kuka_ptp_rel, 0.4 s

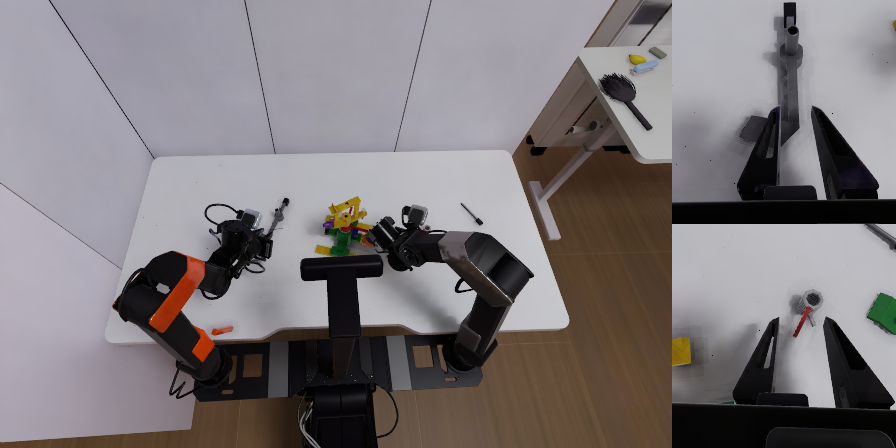R joints 42 101 -49 17 -53 56, 306 -239 53, 67 -46 -58, -46 -87 16, 35. L joints -25 93 -21 -40 0 -1, 327 187 44, 73 -33 -59, -39 -92 3, 25. Camera -144 24 921, 49 -3 -87, -5 -100 1

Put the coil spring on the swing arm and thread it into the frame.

R: PTP_REL {A1 0.46, A2 10.78, A3 -10.55, A4 17.72, A5 -5.97, A6 32.26}
R: GRIP(34.1)
L: PTP_REL {A1 0.03, A2 0.03, A3 -0.23, A4 0.01, A5 -0.19, A6 0.18}
L: GRIP(24.7)
